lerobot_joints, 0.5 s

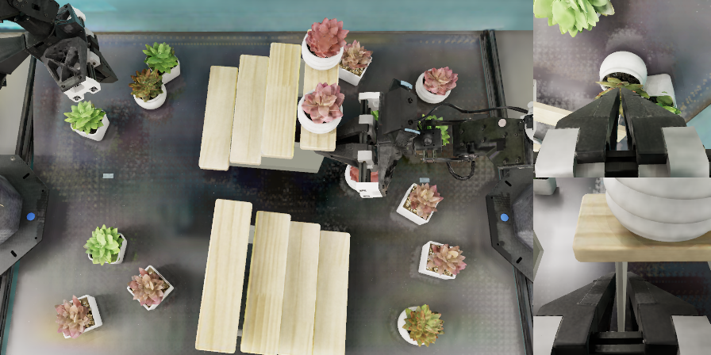R joints -21 0 59 -26 -39 14, 97 -77 125, 7 92 -38, 100 -7 1, 7. L joints 63 -9 45 -26 47 -120, 226 276 96, -1 -35 -94, 94 31 -13, 0. Camera -166 21 811, 29 -2 -96, 1 -100 2
{"right_j1.pos": -21.4, "right_j2.pos": 0.0, "right_j3.pos": 59.5, "right_j4.pos": -25.6, "right_j5.pos": -39.1, "right_j6.pos": 13.7, "right_grip.pos": 11, "left_j1.pos": 62.5, "left_j2.pos": -8.5, "left_j3.pos": 45.1, "left_j4.pos": -25.6, "left_j5.pos": 47.1, "left_j6.pos": -120.4, "left_grip.pos": 0}

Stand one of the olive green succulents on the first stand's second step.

{"right_j1.pos": -21.4, "right_j2.pos": 0.0, "right_j3.pos": 59.5, "right_j4.pos": -25.6, "right_j5.pos": -39.1, "right_j6.pos": 13.7, "right_grip.pos": 0, "left_j1.pos": 54.4, "left_j2.pos": -12.4, "left_j3.pos": 42.1, "left_j4.pos": -16.5, "left_j5.pos": 46.0, "left_j6.pos": -126.6, "left_grip.pos": 100}
